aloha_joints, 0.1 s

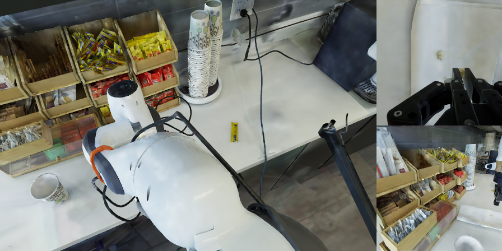R joints 18 -20 -19 -150 -7 130 -11, 406 -3 113, -1 3 -100, -28 96 3, 11. Camera 0 -6 860, 52 -21 -83, -39 -92 -1
[0.312, -0.346, -0.333, -2.610, -0.118, 2.269, -0.194, 0.13]

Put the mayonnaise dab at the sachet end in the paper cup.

[0.305, -0.361, -0.326, -2.617, -0.131, 2.260, -0.175, 0.12]
